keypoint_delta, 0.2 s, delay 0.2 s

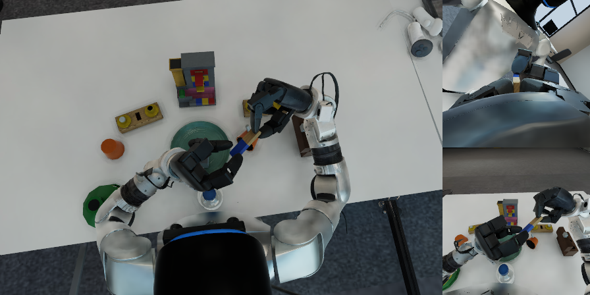R 64 446 164, -56 19 -81, -63 -73 26, 7, tips -21 74 119, -21 96 120, -53 48 55. L 22 468 131, 90 1 44, 36 -59 -73, 37, tips 26 58 122, 30 111 119, 58 47 55. Camera 725, 0 96 29, 100 0 0

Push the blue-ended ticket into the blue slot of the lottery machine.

R500500500495495501504505498t500500500i500500500m500500500 L501500499488523525515478471t499505499i499497499m500500500
